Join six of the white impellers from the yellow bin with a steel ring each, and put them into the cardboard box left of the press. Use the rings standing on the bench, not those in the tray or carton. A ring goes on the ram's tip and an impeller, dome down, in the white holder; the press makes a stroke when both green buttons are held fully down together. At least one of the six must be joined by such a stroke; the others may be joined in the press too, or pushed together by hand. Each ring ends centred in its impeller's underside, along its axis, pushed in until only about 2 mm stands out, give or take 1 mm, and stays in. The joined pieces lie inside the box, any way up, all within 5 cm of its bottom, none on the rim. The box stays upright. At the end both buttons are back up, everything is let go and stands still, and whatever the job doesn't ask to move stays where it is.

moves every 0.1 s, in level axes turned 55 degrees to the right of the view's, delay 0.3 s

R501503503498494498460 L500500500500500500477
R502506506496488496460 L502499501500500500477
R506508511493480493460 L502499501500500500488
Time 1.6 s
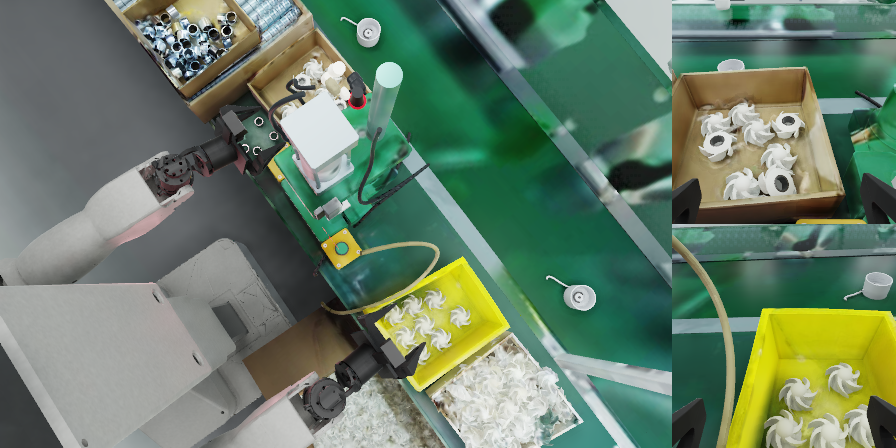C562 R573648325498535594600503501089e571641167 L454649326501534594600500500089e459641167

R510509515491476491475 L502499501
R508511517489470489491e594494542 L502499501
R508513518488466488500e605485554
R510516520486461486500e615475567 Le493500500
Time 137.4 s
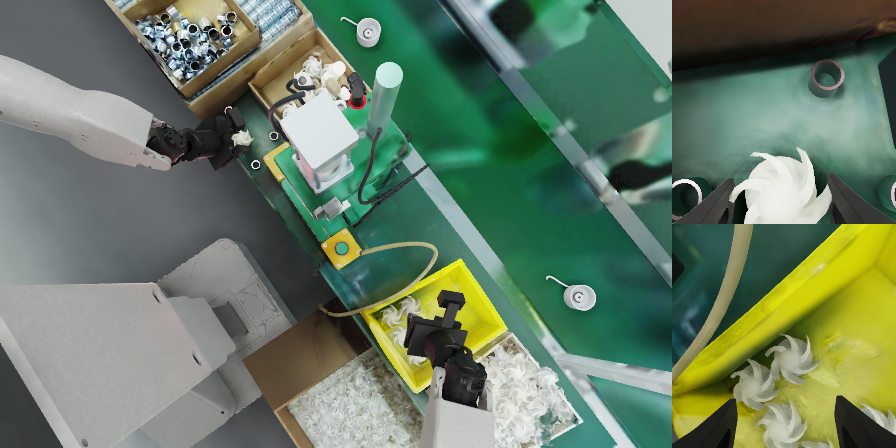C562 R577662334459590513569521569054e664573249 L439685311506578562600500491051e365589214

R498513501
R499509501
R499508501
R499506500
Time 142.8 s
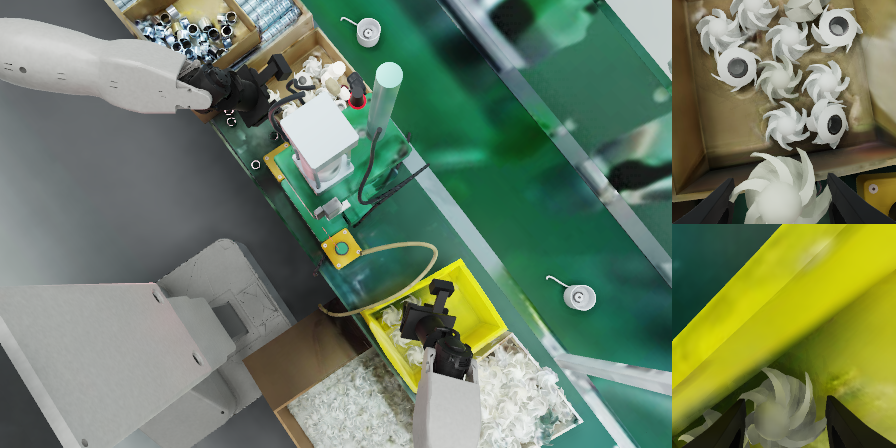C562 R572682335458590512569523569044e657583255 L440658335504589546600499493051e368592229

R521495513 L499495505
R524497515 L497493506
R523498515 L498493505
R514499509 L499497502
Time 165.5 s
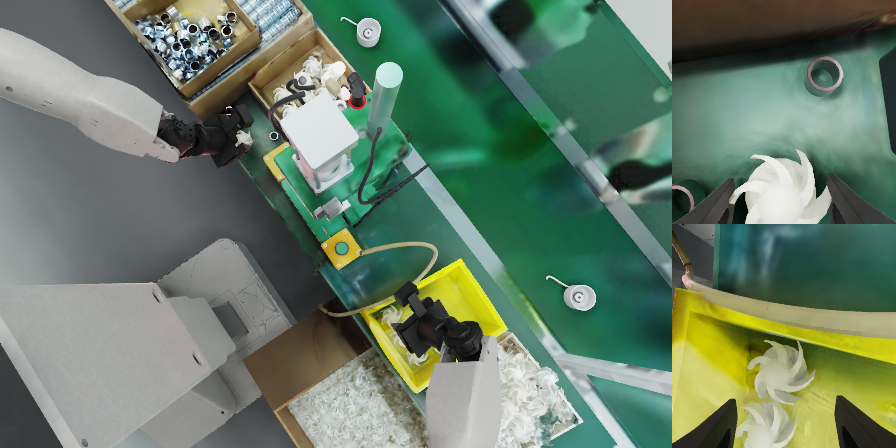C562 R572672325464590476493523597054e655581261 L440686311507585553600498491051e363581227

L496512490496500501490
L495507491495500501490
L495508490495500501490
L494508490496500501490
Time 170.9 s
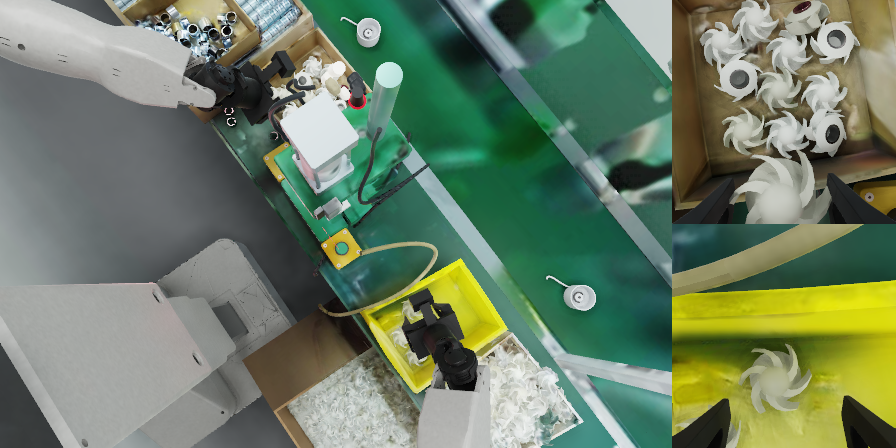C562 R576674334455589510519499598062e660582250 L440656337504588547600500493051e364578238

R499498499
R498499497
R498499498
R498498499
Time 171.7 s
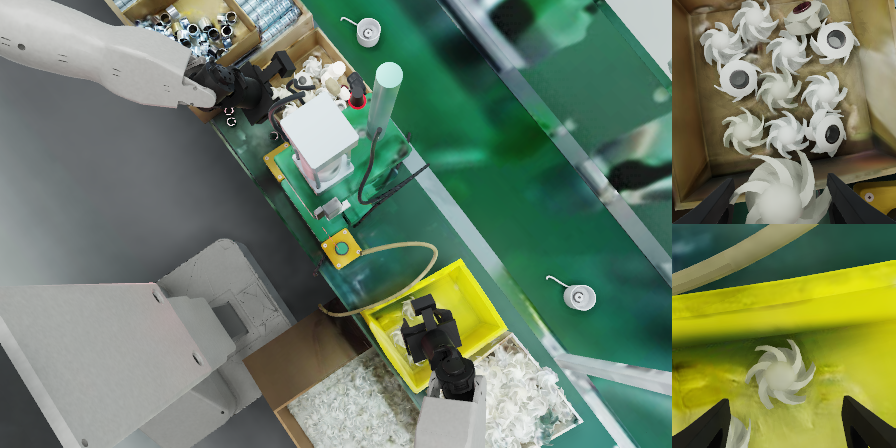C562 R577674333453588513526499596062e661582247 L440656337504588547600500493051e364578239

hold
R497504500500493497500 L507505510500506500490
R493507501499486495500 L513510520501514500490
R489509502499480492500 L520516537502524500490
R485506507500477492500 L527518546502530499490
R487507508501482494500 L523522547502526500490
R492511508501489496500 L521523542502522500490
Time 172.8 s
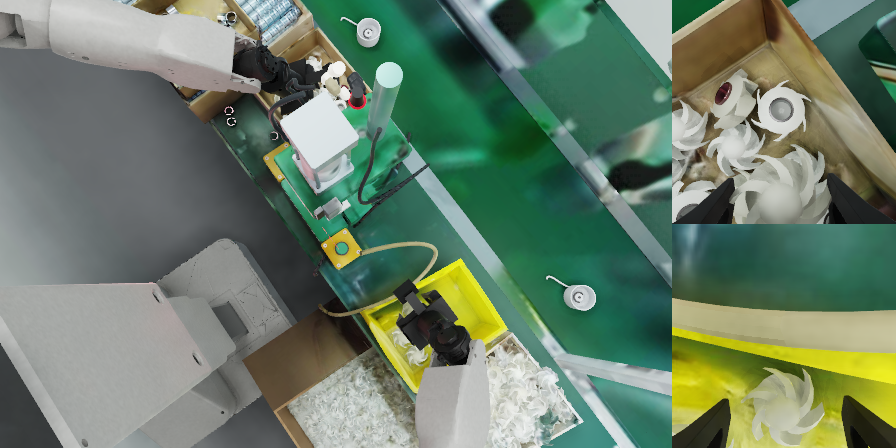C562 R571680333463593498493499600062e655585258 L451669358527586542585500447051e373586253

R499505501500499500460 L501514498
R499503501500499500460 L500509500
R500502500500499499460 L499505499500500501514
R501502500500500499460 L498503499500500501510
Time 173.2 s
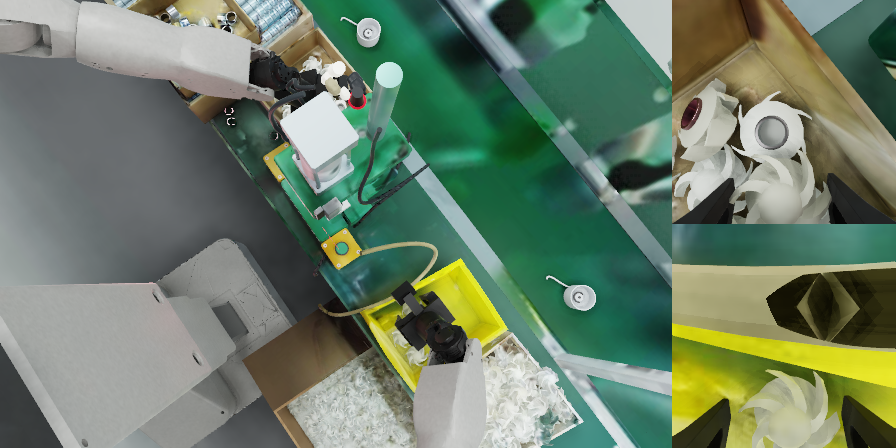C562 R572684333464593498493500600056e654586258 L454679359528587541583499445051e377590257

R500502500500500499460 L500502498500501500510
L500502499
hold
hold
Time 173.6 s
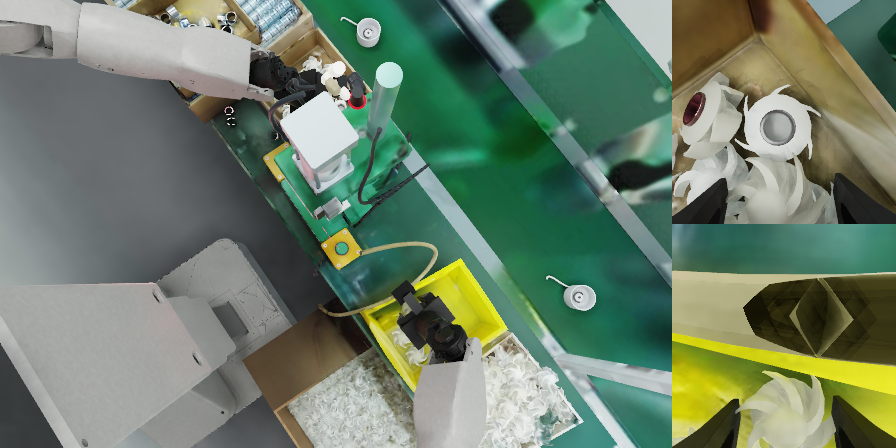C562 R572685333463593498492499600051e653587258 L453680360528587542584500445059e377590257

R503488496498500498490 L498487499
R505474492496500496490 L496472499
R507460490496505499490 L494460494500498500500
R509449498499511503490 L490451494501495500500
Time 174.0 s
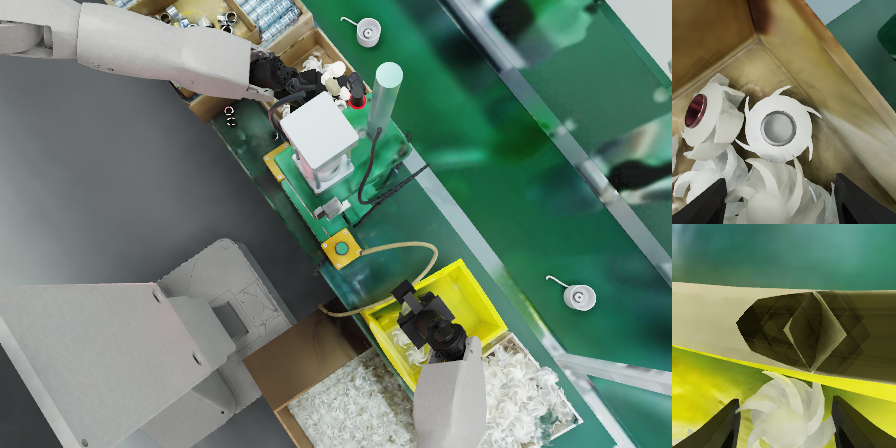C562 R572685333464593497492500600051e654586258 L453679359528587542583500445060e377590256

R515453497501518507490 L484465476501488501500
R518463492503522509490 L481483457500482501500
R518474488502519509490 L479497439498478500500
R516483484500515507490 L476505428497476500500
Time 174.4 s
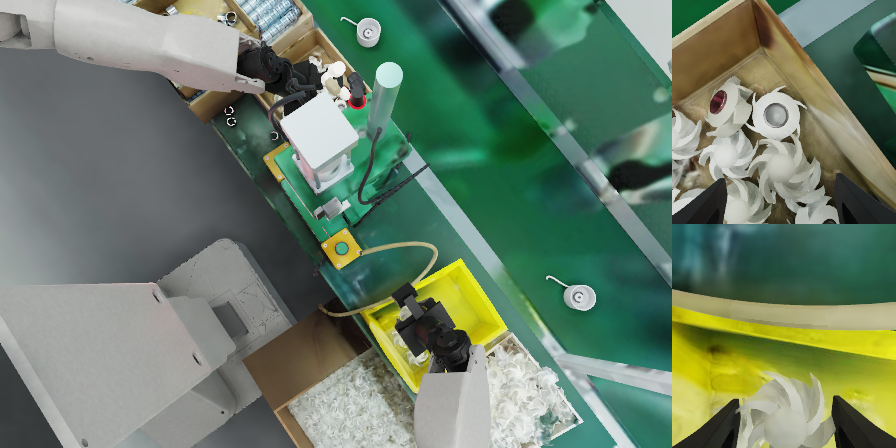C562 R573671330463593497502504600051e658581254 L451665357526586544586500450060e372585252

R510487491500511505490 L484505436499482500500
R504486496501507504490 L493507443499489500500
R502490498501504503490 L504512459499497500480
R501491499500503502490 L513517469499502500480
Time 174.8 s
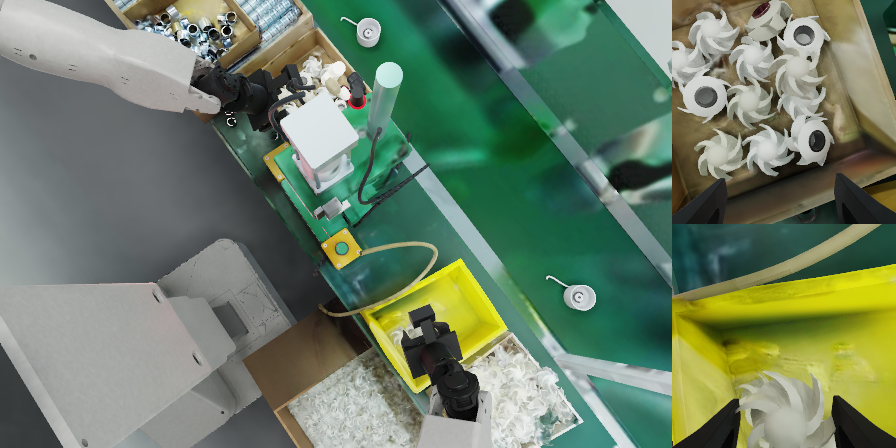C562 R580661327455589510526503596051e666574242 L444662335511587549598500478060e365579238

R501495498 L510519486500503500490
R500496500 L507520496
R499496501 L503515502
R499496501 L501512503
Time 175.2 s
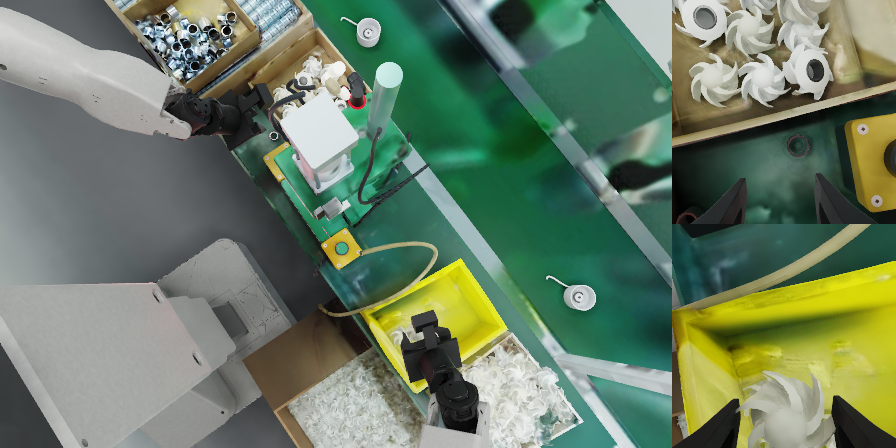C562 R580659326452587513531503595051e667573239 L444666321508586550599501483039e362577231

R499497500 L501508502
L502507502
L501504500
L502502500
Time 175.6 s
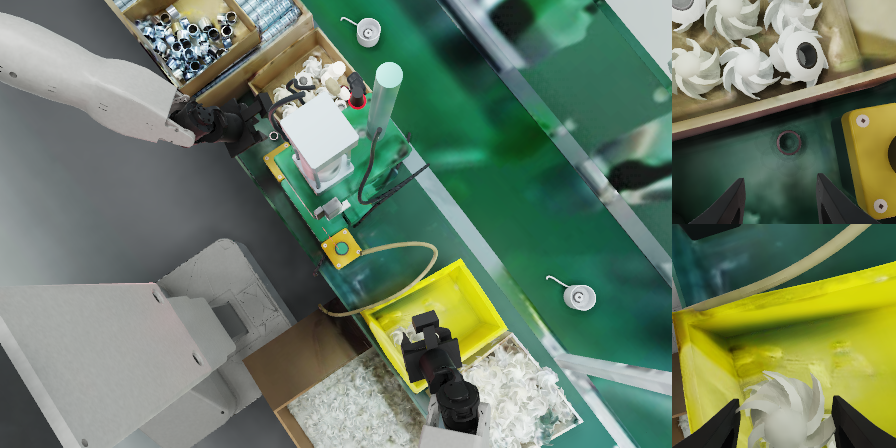C562 R580658326452587513532503595051e667572239 L445671321508587549598501482040e363580232

Le501504497
hold
L501503497
hold
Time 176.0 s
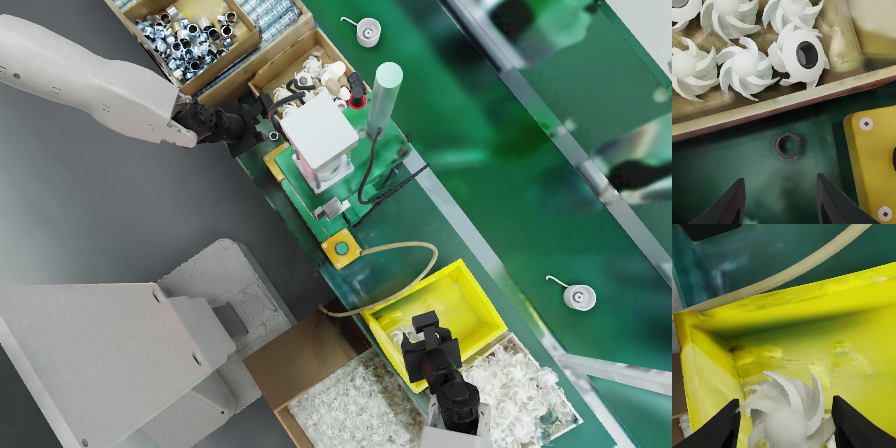C562 R580658326452587513532503595051e668572238 L445673321508587549598500482040e364581232

hold
L500499502
hold
hold
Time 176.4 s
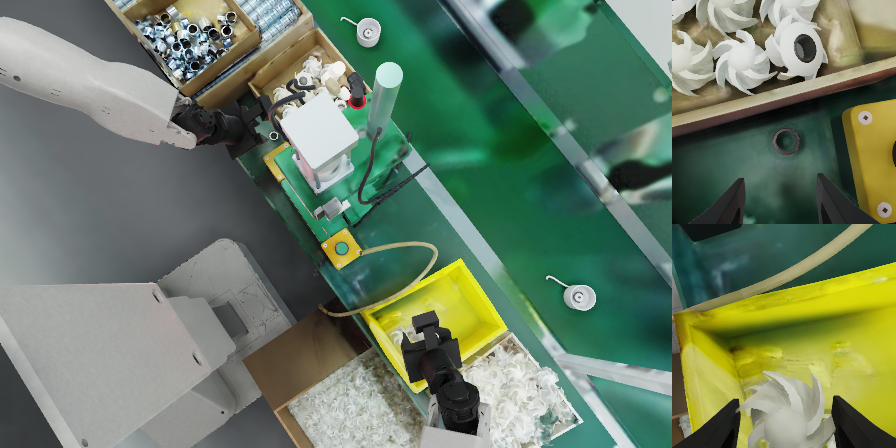C562 R580658326452587513532503595051e668572238 L445674321509587549598500482040e364582232

L502509506
L504519514
L505524515
L508523513
L505518508
L502516503
L501511499
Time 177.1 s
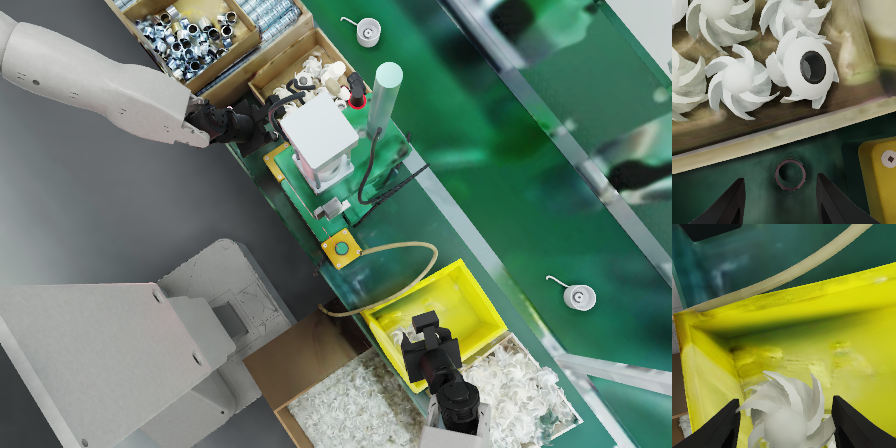C562 R580658326452587513532503595051e668572238 L446679326508586550598501482040e367587235

L500508499
L500504500500499499460
L500502500500499499460
L500501499500500500475
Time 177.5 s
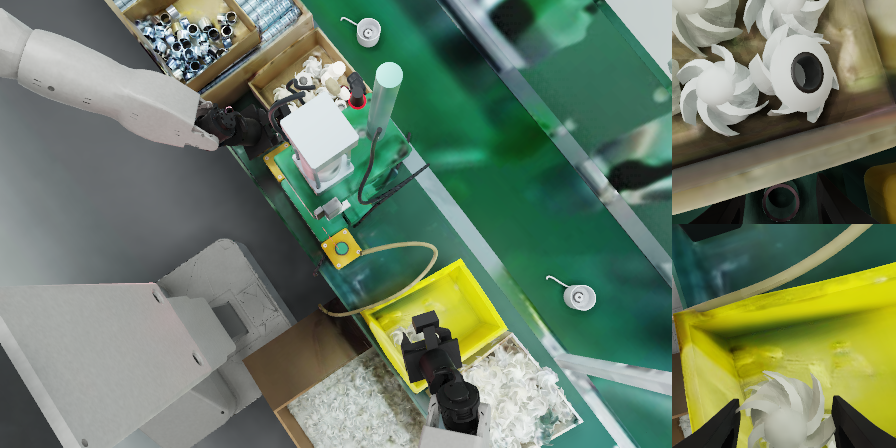C562 R580658326452587513532503595051e668572238 L447685328509587549598500482040e369590237

L500501499500500500481
L500501499500500500481
L500501499500500500481
L496495490
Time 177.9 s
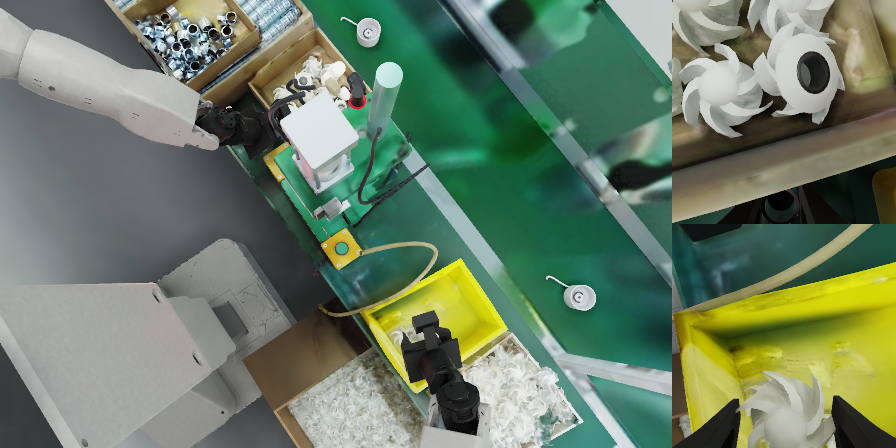C562 R580658326452587513532503595051e668572238 L447685328509586550598500483020e369590236

L491490481
L486492469
L480496464
R487500493501501500490 L482500467
R474499486 L487500472
R455499471500500502490 L491501484
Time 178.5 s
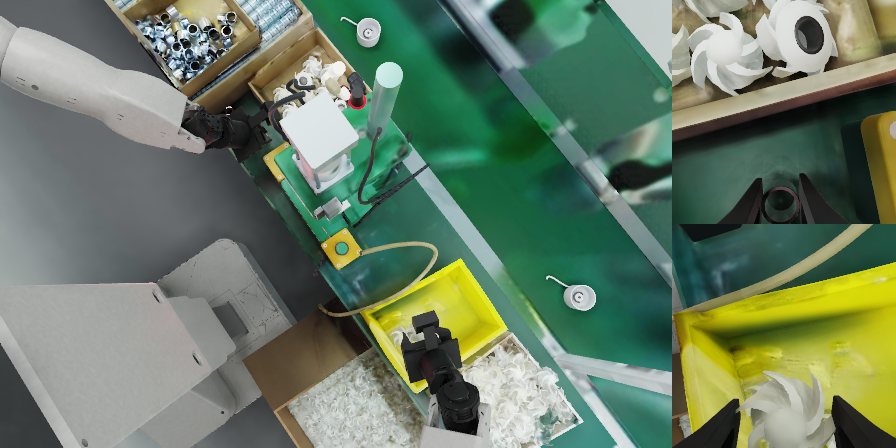C562 R580658326452587513532503595051e668572238 L445683321509586550598499483020e366586232

R444500466501501502490 L494503490e498498490
R436500459 L498505496e500503494
R434500458500500502490 L499507496
R433499460501501503490 L501504498
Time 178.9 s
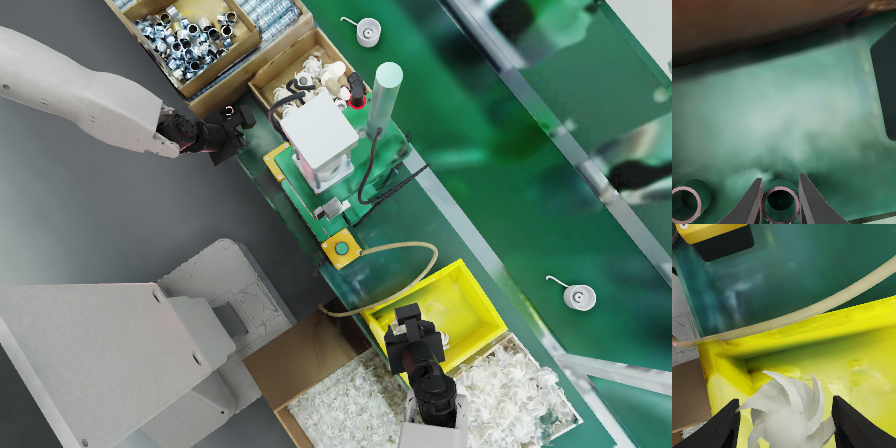C562 R570657321453587518536500593051e667574239 L439684310508587549598500483020e362580226

R433500460 L501500502
R429501466500501502490 L500500501500500500522
R425502474 L500499502500500500522
R421502484500502502490e451550537 L500499501500500500520
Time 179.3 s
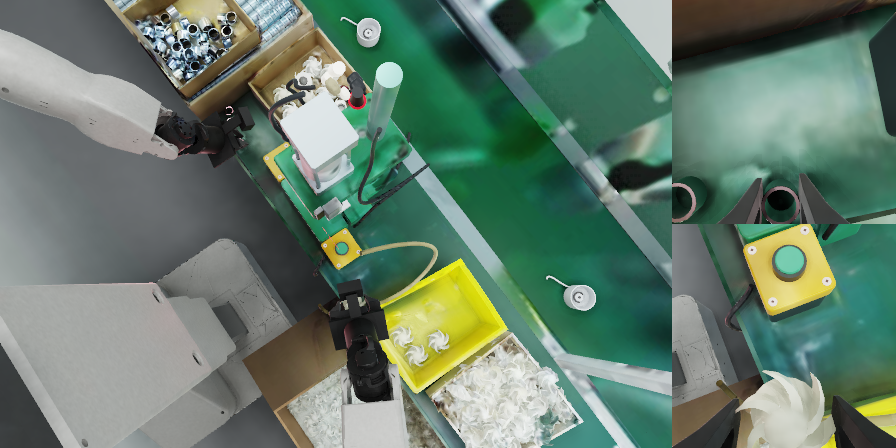C562 R546657307453586521539499592051e662584242 L440685310509586549598500482020e362581225

R416503489499502502490e441550542
R410503491499502501490e430553544 L499488497
R403502495500503501490e419554545 L497477495501500500500
R395504493500504501490e408554546 L491475480505500499500
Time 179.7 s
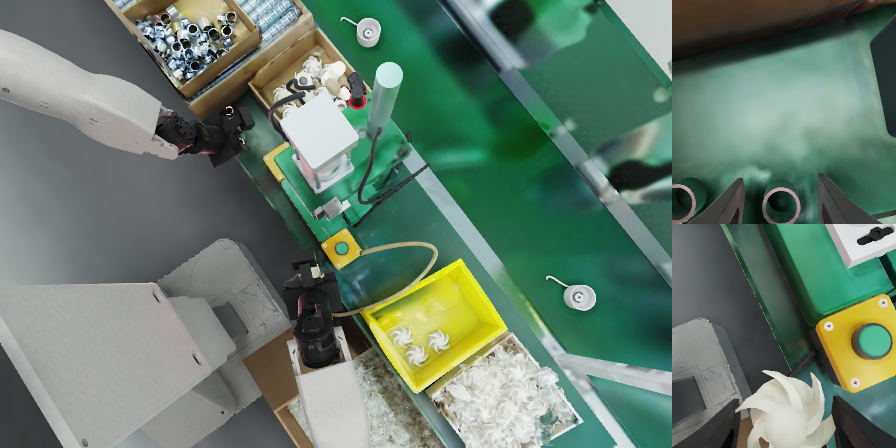C562 R523658298452585522541499591051e650599250 L440685310509586549598500483041e362581225

R386506489500504500490e396554544 L482480469509499499500
R378510490500506500490e384554540 L476485459510499500500
R370514492500509500490e373553536 L477490451508499499500
R369520494500511500490e369548532 L482490462507500499500
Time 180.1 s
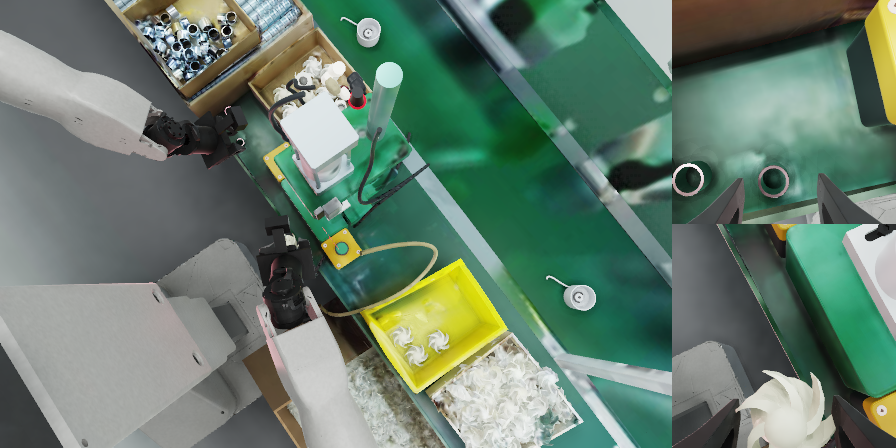C562 R503659298453585524545500589051e634611260 L439677307511583555598499482041e360575222

R367525495500513500490e365542528 L485491473505500500500
R378531498500511500490e377530528 L490494483503499500500
R390536501500510500490e388520528 L496494489503499499500
R407533502500508499490e406510528 L497496492
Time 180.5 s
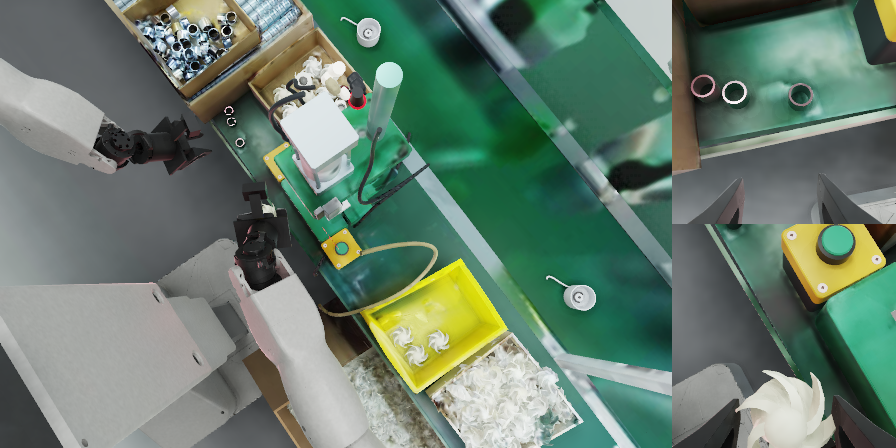C562 R484663298454585527550500587051e616620267 L431674291511576564599500483041e356562212

R425526506501506499490e423501527 L497497494501500500500
R442517509501504500490e441495525 L497499496
R459510511e459492521 L498499497
R477503512 L500500498
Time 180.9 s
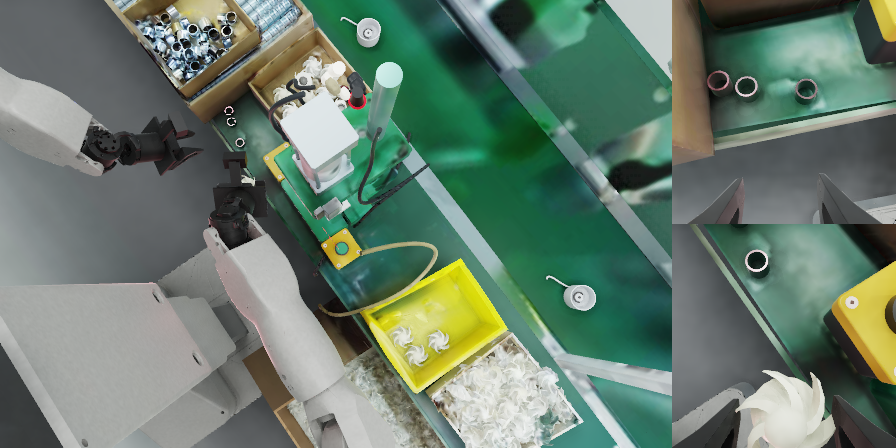C562 R464671298456585529556501583051e596626272 L430671288512573567599499483041e355558210

R491501511
R496506510
R495504506
R495501504e496495507
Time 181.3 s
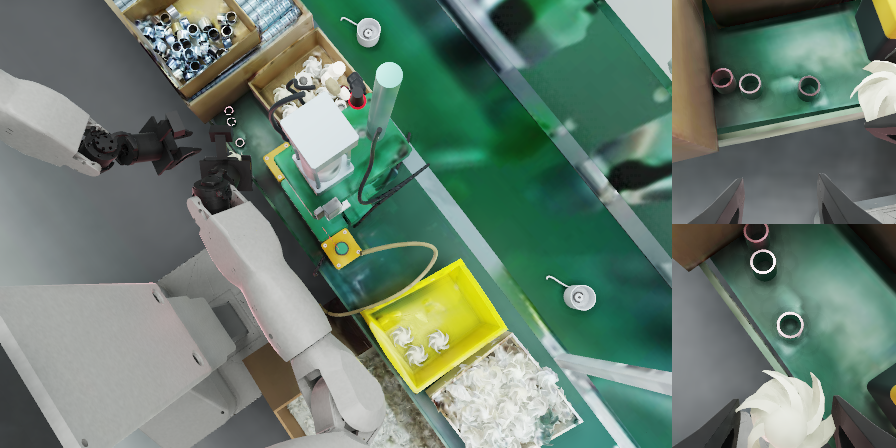C562 R450675300457585530558500582051e581624278 L430671288512573568599500484041e355557210

R496499502e497495507
R498498502
R499499502
R499499502
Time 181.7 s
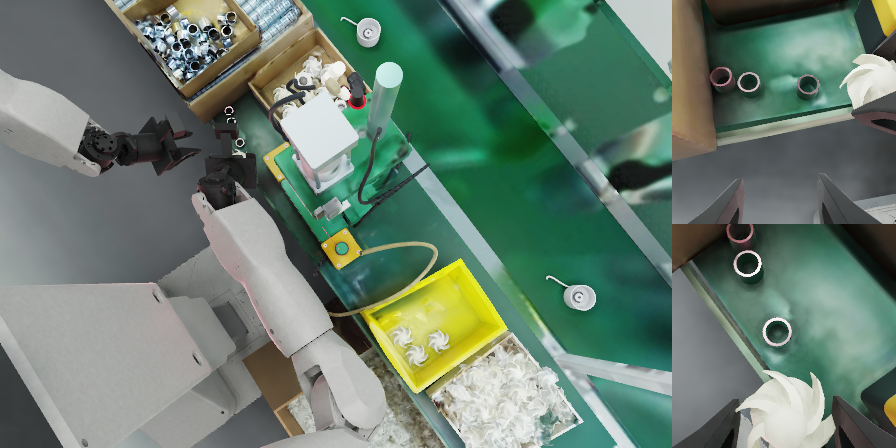C562 R449677302457585531558500581051e580624279 L430671287512573567599500483041e355557210

hold
hold
hold
hold
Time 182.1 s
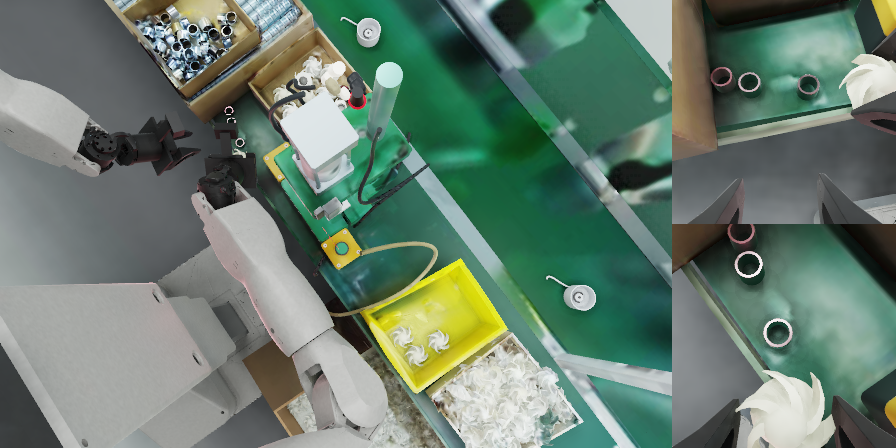C562 R449677302457585531558500581051e580623280 L430671287512573567599500483041e355557210

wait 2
R495503502
R490506504
R486507506
R485507506
R486507506
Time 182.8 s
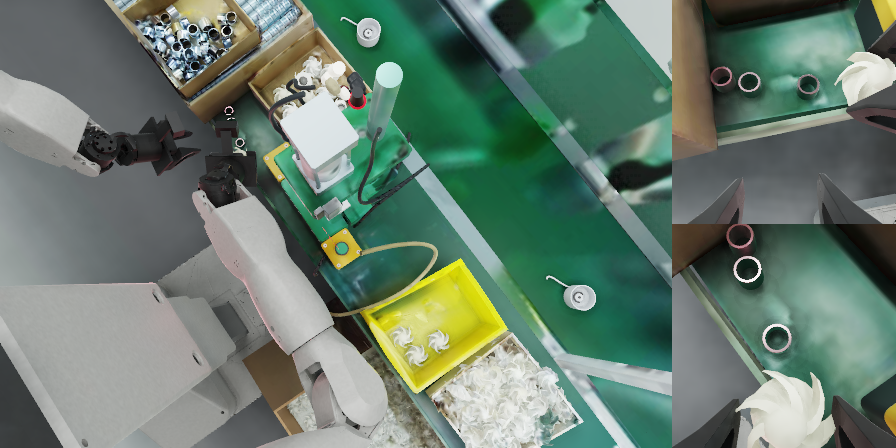C562 R448677303457585530558500581051e579623280 L430671287512573567599500483041e355557210

R488507505
R490506505
R492506505
R493506505
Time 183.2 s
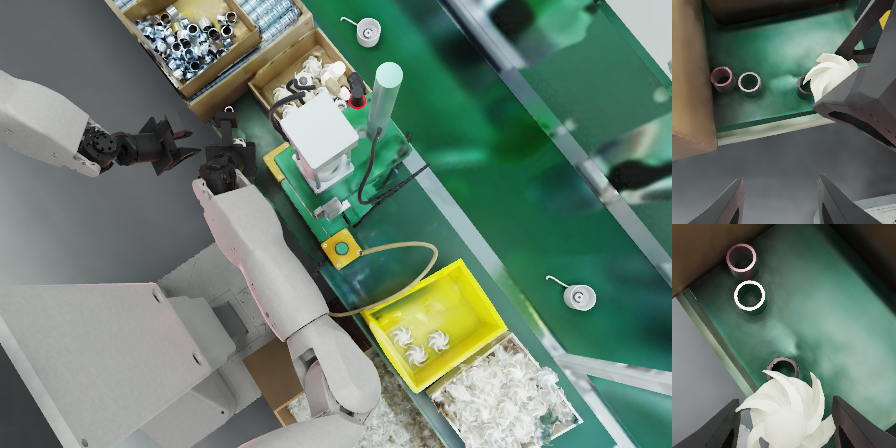C562 R443680306457585530558501581051e573623281 L430671287512573567599500483041e355557210

R494506505
R495506503498500496490
R497506502495500492490
R499503501492500488490
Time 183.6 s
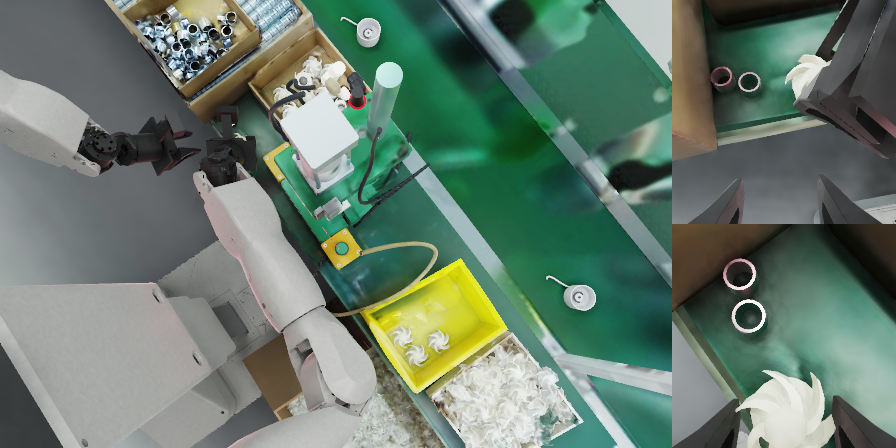C562 R439683308457585530558501581051e569623281 L430671287512573567599500483041e355557210

R502503501490500486490
R502503501494499491490e485488511
R500502501499499497490e494489511
R502501502
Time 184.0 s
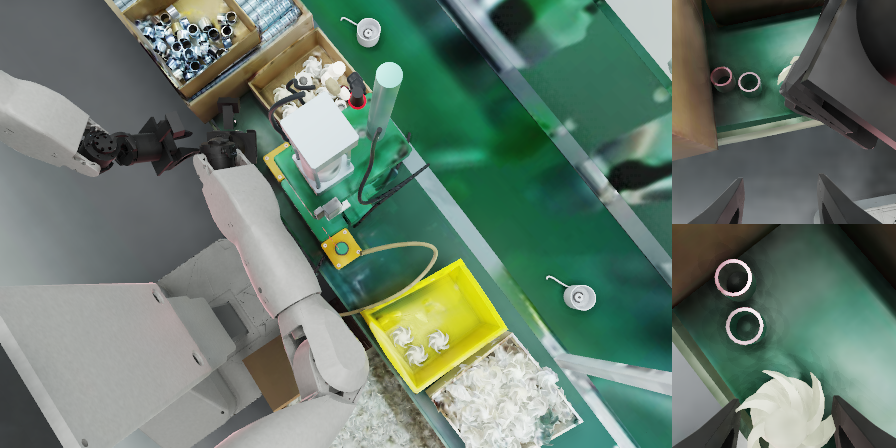C562 R438684309467592523558501581051e563621282 L430671287512573567599500483041e355557210

R504501503
R503502500
R502502499
R501501499
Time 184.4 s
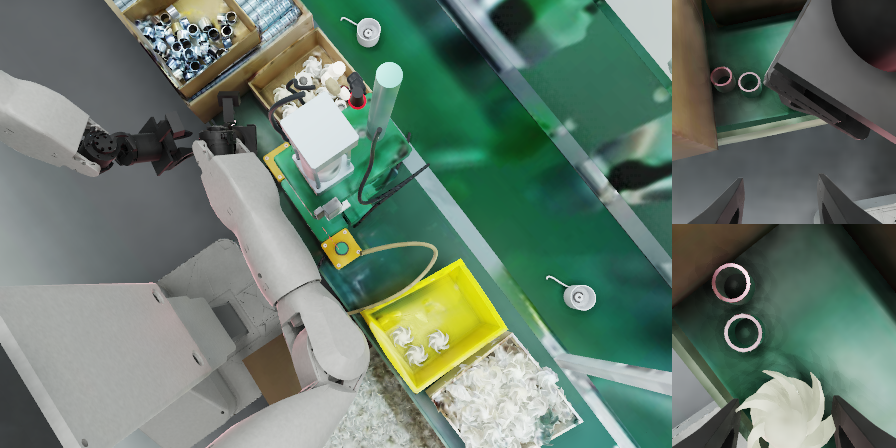C562 R438683309471594520558500582051e560618285 L430671287512573567599500483041e355557210

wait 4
R500500499
R501500499500500500514e500492508
R500500499500500500513e499492508
R501500499499499499512
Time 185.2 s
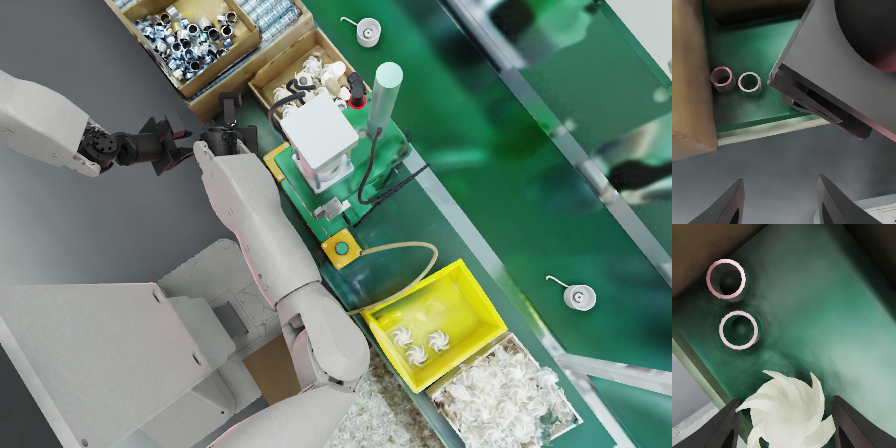C562 R438684309472594521558500582051e560618285 L430671287512573567599500483041e355557210

R499497504
hold
hold
hold
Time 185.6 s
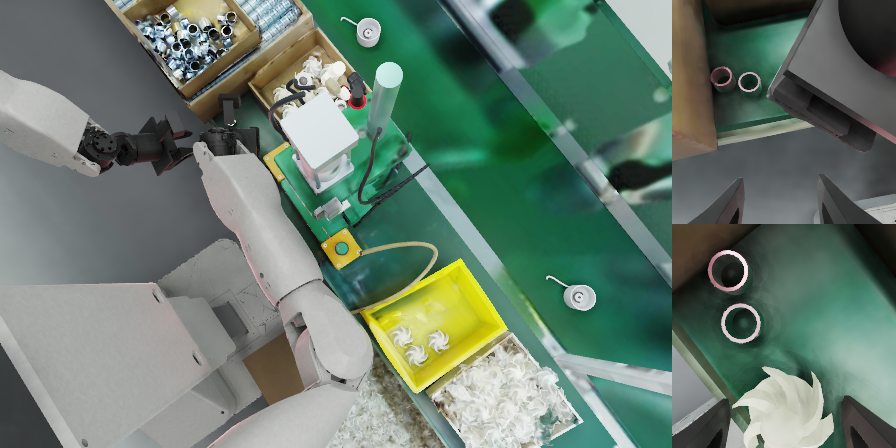C562 R439684309472594520558500582062e560617287 L430671287512573567599500483041e355557210

R501490499505500506500
R503479501510500511500
R517472494510500513500
R530472492509500512500
